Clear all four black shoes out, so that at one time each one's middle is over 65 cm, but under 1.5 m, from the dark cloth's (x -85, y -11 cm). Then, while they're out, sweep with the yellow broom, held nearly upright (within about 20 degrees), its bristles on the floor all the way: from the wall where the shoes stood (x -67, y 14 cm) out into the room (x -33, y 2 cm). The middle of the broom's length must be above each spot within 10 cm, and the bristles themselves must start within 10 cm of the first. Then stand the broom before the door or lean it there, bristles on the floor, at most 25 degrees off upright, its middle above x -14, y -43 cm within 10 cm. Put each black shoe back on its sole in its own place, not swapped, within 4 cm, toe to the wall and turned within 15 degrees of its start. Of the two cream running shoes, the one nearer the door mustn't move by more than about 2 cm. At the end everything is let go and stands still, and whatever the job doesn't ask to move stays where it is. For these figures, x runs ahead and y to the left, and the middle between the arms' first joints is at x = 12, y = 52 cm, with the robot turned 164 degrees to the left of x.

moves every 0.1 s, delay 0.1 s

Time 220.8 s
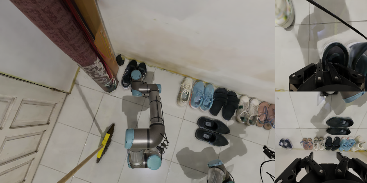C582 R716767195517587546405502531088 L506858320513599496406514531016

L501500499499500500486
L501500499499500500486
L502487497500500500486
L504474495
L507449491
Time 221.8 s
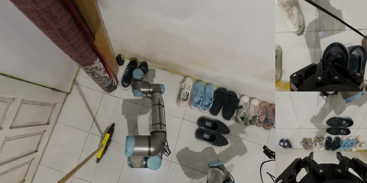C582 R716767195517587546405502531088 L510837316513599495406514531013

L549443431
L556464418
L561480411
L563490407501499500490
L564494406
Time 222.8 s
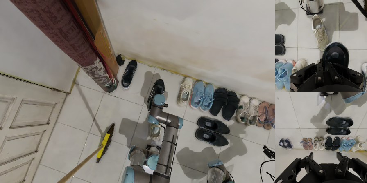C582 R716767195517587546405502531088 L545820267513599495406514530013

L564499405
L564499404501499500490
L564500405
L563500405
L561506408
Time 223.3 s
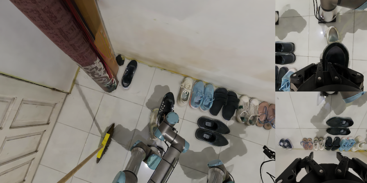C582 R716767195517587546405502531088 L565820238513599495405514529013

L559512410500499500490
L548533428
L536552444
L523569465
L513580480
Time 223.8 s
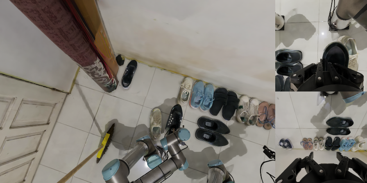C582 R716767195517587546405502531088 L581827214513599495405513529013

L507575490
L503567495
L501547498
L500529499
L500516500
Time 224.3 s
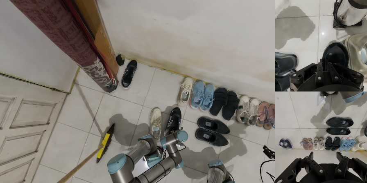C582 R716767195517587546405502531088 L584848210513599495405513528013

L500507501
L500503501
hold
hold
L500506501
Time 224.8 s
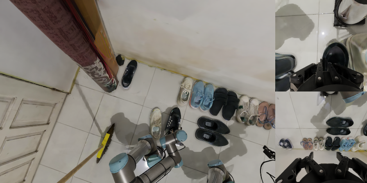C582 R716767195517587546405502531088 L583851209513599496405514528013

L500512501
L500518501
L500522500
L500518500
L500513500
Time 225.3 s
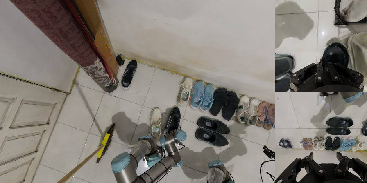C582 R716767195517587546405502531088 L584855210513599496405514528013

L500508500500500500530
L500505500500500500530
L500503500500500500530
L500502500500500500530
L499501500500500500522
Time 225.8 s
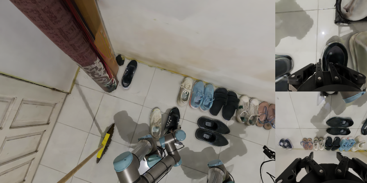C582 R716767195517587546405502531088 L584857210513599496405514528030

L499500500500500500505
hold
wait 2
L498487500
L497473501
L494449502
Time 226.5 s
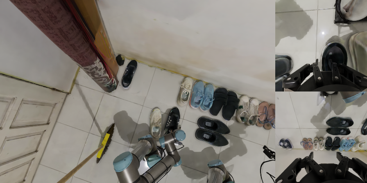C582 R716767195517587546405502531088 L583857210513599496405514528044

L491429503
L478426519
L465429533501500501500
L450448553
L439466568501500503500
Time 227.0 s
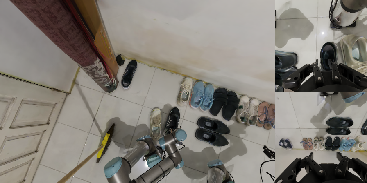C582 R716767195517587546405502531088 L578839214513599496405513528044

L432481578501501503500
L428491584501501504500
L426496588501501504500
L425498589501501504500
L425499591501501504500
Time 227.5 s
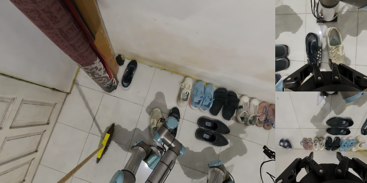C582 R716767195517587546405502531088 L559832237509600497405510529044

L424500591501501504500
L424500591501501504500
L424501591502501504500
L424501591502501504500
L424501591502501504500
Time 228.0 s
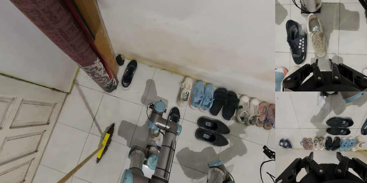C582 R716767195517587546405502531088 L537832264505600498405505530044

L424501591501501504500
L424501592501501504500
L423501591501501504500
L423502591501501504500
L424502591501501504500
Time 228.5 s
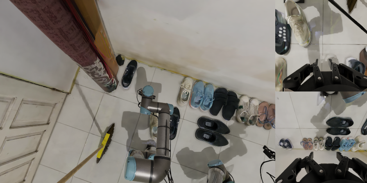C582 R716767195517587546405502531088 L515832291501600500405501531044

L424502591501501504500
L426505588501501504500
L428509586501501504500
L442518568501500503500
L455525552
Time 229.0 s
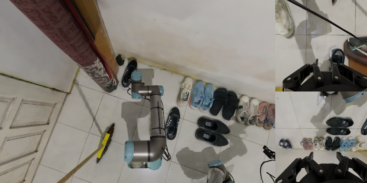C582 R716767195517587546405502531088 L493833318497600501405497532044

L471522533
L483517520
L491511511
L496506506
L498503503
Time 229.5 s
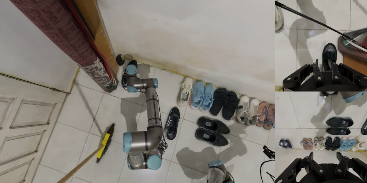C582 R716767195517587546405502531088 L484838328496600501405495532044

L499502502
L500501502
hold
hold
L500509500
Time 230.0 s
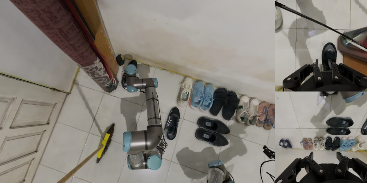C582 R716767195517587546405502531088 L483839329495600501405495532044

L500519499
L499529499
L499538498
L498542498
L498545498
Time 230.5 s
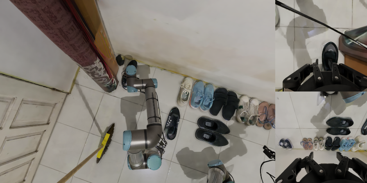C582 R716767195517587546405502531088 L483844329495600502405495532044

L498542499
L498540499
L499529499
L499519499
L499511498500501500460
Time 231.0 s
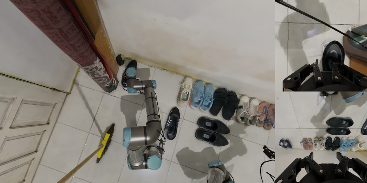C582 R716767195517587546405502531088 L483856329495600502405495532044

L500505498500501500460
L500503498500501500460
L500501498
L500501499500500500470
L500500499500500500486
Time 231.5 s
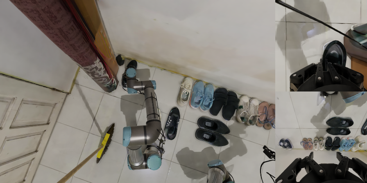C582 R716767195517587546405502531088 L483858329495600502406495533013

L500500499500500500487
L500499499500500500487
L502486497
L504473495
L508448490
L511424489
L516406484
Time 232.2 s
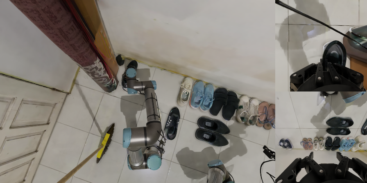C582 R716767195517587546405502531088 L483853327495600501406495533013

L520395480
L535406466
L548419453
L563444439
L573465429
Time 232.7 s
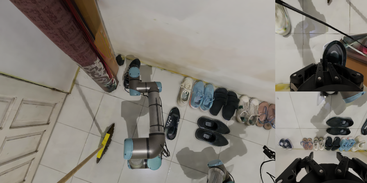C582 R716767195517587546405502531088 L491827319495600502406495533013

L579480423
L582490420
L583494419
L583497418
L584498418
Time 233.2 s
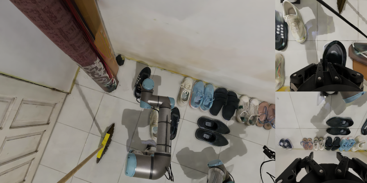C582 R716767195517587546405502531088 L515820297495600502406495533013

L584498418
L584498418
L583498418
L583499418
L583499418
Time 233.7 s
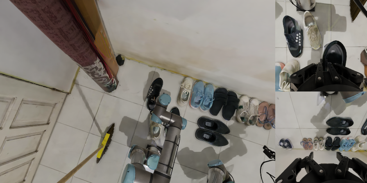C582 R716767195517587546405502531088 L540820272495600502406495533013

L583499417
L583499417
L583499417
L583499417
L584499417
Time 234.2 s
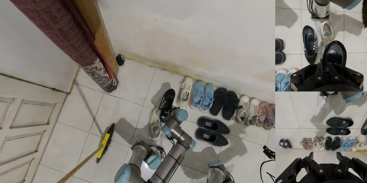C582 R716767195517587546405502531088 L565820248495600502406495533013

L584499417
L584499417
L584499416
L581504418
L579509420
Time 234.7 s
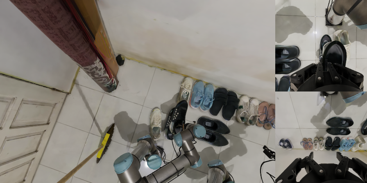C582 R716767195517587546405502531088 L591820223495600502406495533013

L564530435
L551550449
L532569467
L519581480
L510576489
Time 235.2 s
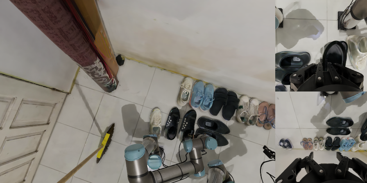C582 R716767195517587546405502531088 L609831205495600502406495533013

L504568494
L502548497
L501530498
L501516499
L501507499
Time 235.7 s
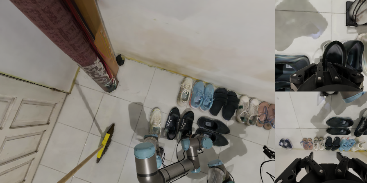C582 R716767195517587546405502531088 L610849203495600502406495533013

L501503499
hold
hold
L501506499
L501512500
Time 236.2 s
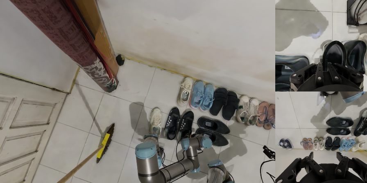C582 R716767195517587546405502531088 L610851203495600502406495533013

L500518500
L500522500
L500518500
L500513500
L500508500500500500531
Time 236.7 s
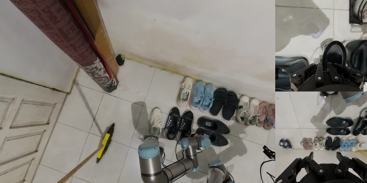C582 R716767195517587546405502531088 L611856203495600502406495533013

L500505500500500500531
L500503500500500500531
L500501500500500500531
L500499500500500500522
L500499500500500500505
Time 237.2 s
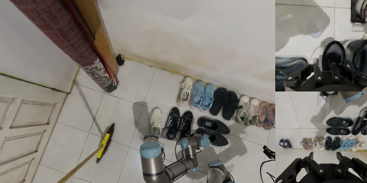C582 R716767195517587546405502531088 L611858203495600502406495533041

L500498500
L499498500
L499498500
L500498500
hold
hold
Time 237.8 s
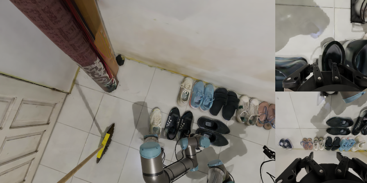C582 R716767195517587546405502531088 L610858203495600502406495533044

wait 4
L501487500
L501473500
L502448500
L502427500500499501500
L490420517501491502540
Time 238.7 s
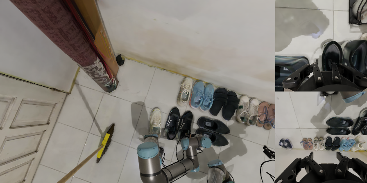C582 R716767195517587546405502531088 L611852203495600502406495533044

L477419533503483504540
L459432554506472506540
L446445569508465508540
L434456576509460509530
L426462578509457510514
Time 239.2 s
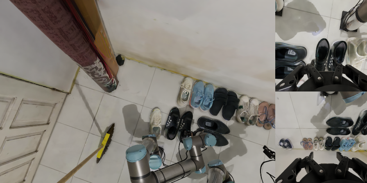C582 R716767195517587546405502531088 L604830214490599505401490513079

L418464575509456510500
L412465571509455511500
L406464565509455511500
L402464560509456512500
L397463552509456512500
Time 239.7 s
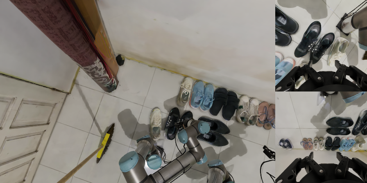C582 R716767195517587546405502531088 L580819236477597506408480467087

L394463546509456513500
L391462538509457513500
L389461531509457513500
L388460522508458513500
L387460515508458513500
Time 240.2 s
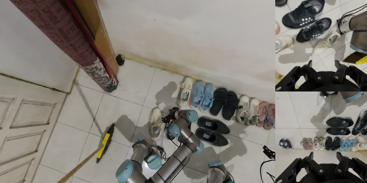C582 R716767195517587546405502531088 L549808250463593502435475428087

L386459506507459514500
L386459499507459514500
L387458490506460515500
L388457483506460515500
L390457474505461515500
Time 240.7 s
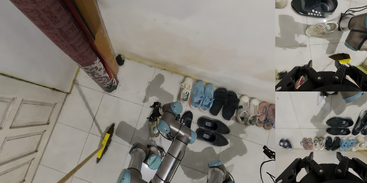C582 R716767195517587546405502531088 L515795252452587490474475407087

L392456467505461515500
L395456459505462515500
L397456453504463516500
L401455446504463516500
L404455441503464516500
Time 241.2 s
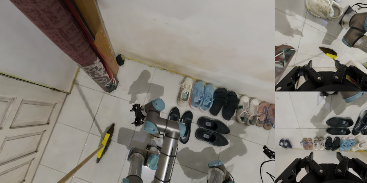C582 R716767195517587546405502531088 L483782243446580474517480403087

L408455435503464516500
L412454430502465516500
L418454424502465516500
L423454419501466516500
L428455417501468516500
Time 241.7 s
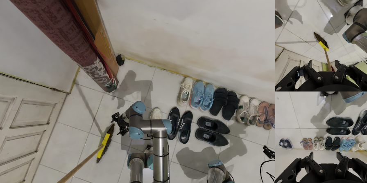C582 R716767195517587546405502531088 L455769224446572456554489416087

L433455416500470515500
L444461428500477512500
L454467439500483508500
L469478458500490505500
L481486474500494503500
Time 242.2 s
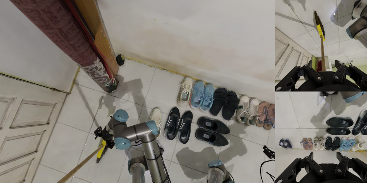C582 R716767195517587546405502531088 L437756201451565442576499435087

L489493485500497501500
L494496492
L497498496
L498499498
hold
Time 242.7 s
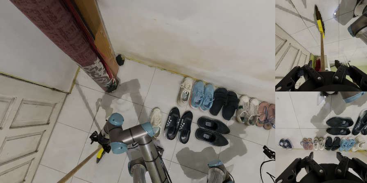C582 R716767195517587546405502531088 L433754196452565440578500438087

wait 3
L498509497
L495518494
L490529487
L486538482
L482536477499500500477
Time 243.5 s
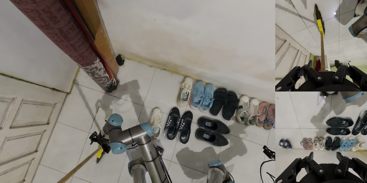C582 R716767195517587546405502531088 L431757195453565440578500438087

L480532473499500501477
L479522472500500501477
L479515472
L484508478500500500460
L489505485500500500460
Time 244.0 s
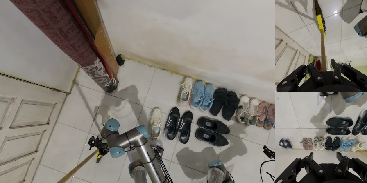C582 R716767195517587546405502531088 L425766188452564440578500438064

L494502491500500500460
L497501495500500500460
L499501497500500500460
L500500498500500500466
L501500499500500500476
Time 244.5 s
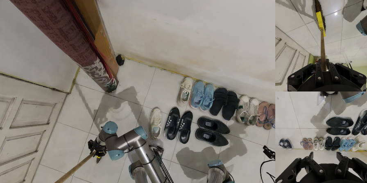C582 R716767195517587546405502531088 L423766185452564440578500438024

L501500499500500500476
L501500500500500500478
L501500500500500500478
L500500500500500500478
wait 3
L501488503
L503476505500502500490
L516473525500509500490
L529475545500516500490
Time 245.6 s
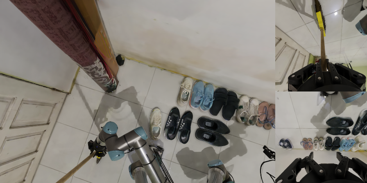C582 R716767195517587546405502531088 L424764185452564440578500437022

L543483565500523500490
L552489578500528500490
L558494586500531500490
L562497590500533500490
L563499592500534500490
